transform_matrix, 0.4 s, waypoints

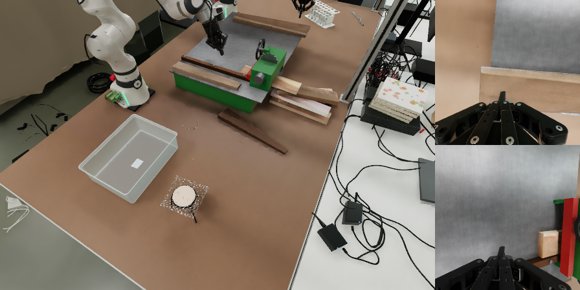R 320 -157 163, 43 1 -90, 90 3 43, 0. L 570 342 202, 3 -10 -99, -99 -14 -2, 0. Camera 862 -1145 868, -30 52 -80, 87 49 -1
right matrix: -0.033 0.902 0.430 0.320 0.999 0.032 0.009 -0.157 -0.006 0.430 -0.903 0.163; gripper: 0.000
left matrix: 0.134 -0.990 0.033 0.570 -0.986 -0.137 -0.097 0.342 0.101 -0.020 -0.995 0.202; gripper: 0.000

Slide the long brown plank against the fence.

right matrix: -0.014 0.918 0.397 0.198 1.000 0.015 0.001 -0.166 -0.005 0.397 -0.918 0.213
left matrix: 0.103 -0.995 0.010 0.569 -0.991 -0.104 -0.086 0.358 0.086 -0.001 -0.996 0.205
